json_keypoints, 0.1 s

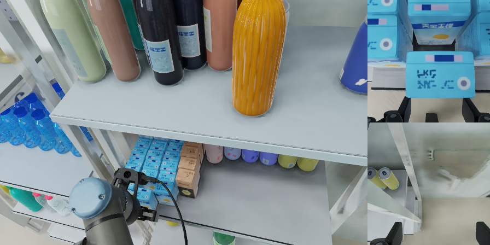R 377 -347 418, 48 -2 -88, -1 -100 2, 88. L 303 291 32, 29 0 -96, 0 -100 0, 64. Camera 72 10 757, 61 26 -75, 25 -96 -12
{"right": {"points": [320.1, -345.0, 523.1, 377.7, -293.3, 416.8, 377.1, -400.9, 418.6]}, "left": {"points": [267.6, 291.5, 146.4, 302.6, 249.2, 31.7, 302.8, 333.3, 31.5]}}

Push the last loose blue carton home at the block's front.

{"left": {"points": [269.0, 292.0, 146.0, 304.2, 270.0, 31.3, 304.2, 313.4, 31.2]}}
